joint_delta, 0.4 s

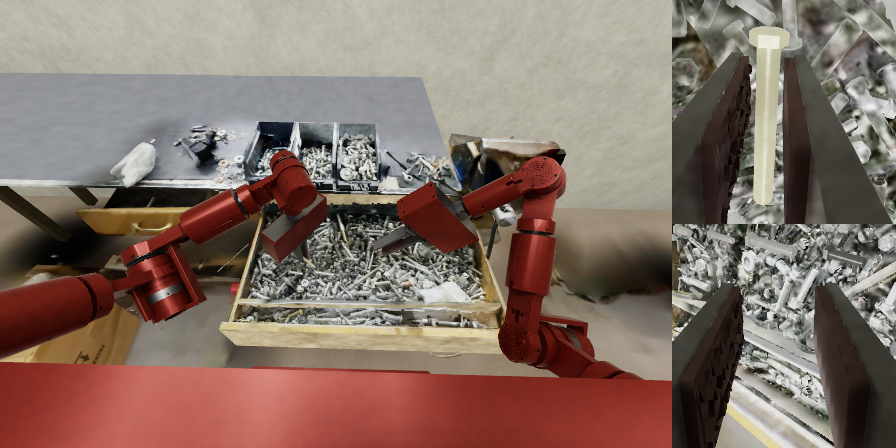R joints 136 -100 -79 -81 36 121 20, 440 -90 -15, 0 71 -71, 0 -71 -71, 22. L joints -134 -105 150 -69 -31 103 -116, 483 102 -129, 0 0 -100, 80 -60 0, 10. Torso joints 447. Base. Head 0 51. Camera 113 2 485, 61 2 -79, 3 -100 -1

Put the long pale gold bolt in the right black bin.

R500500500500500500501500 L500500500498498505499490 B500500500
